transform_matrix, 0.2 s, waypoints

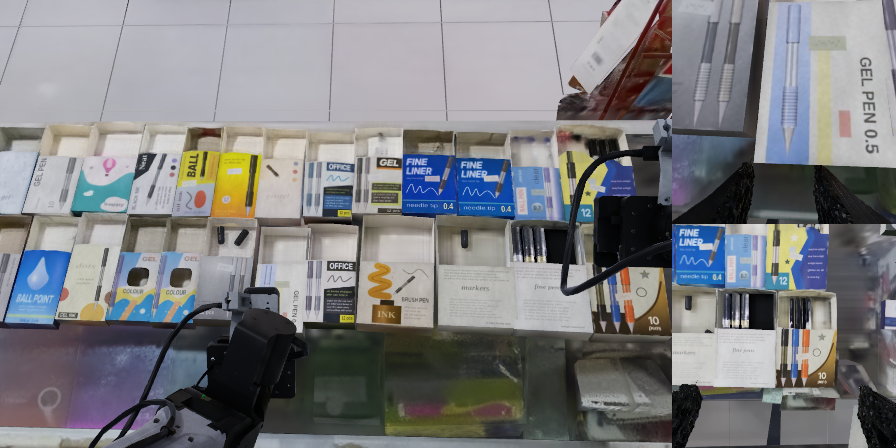R 316 -258 206, 44 -1 -90, -2 -100 0, 94. L 255 170 12, 64 5 -77, 2 -100 -5, 38. Camera -16 19 846, 47 6 -88, 3 -100 -5
right matrix: 0.899 -0.023 0.436 0.316 -0.019 -1.000 -0.014 -0.258 0.437 0.004 -0.900 0.206; gripper: 0.094
left matrix: 0.771 0.023 0.636 0.255 -0.011 -0.999 0.049 0.170 0.637 -0.045 -0.770 0.012; gripper: 0.038

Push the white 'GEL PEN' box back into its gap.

right matrix: 0.894 -0.025 0.447 0.315 -0.021 -1.000 -0.014 -0.259 0.447 0.003 -0.894 0.206
left matrix: 0.749 -0.017 0.662 0.259 -0.021 -1.000 -0.002 0.169 0.662 -0.013 -0.749 0.060; gripper: 0.032
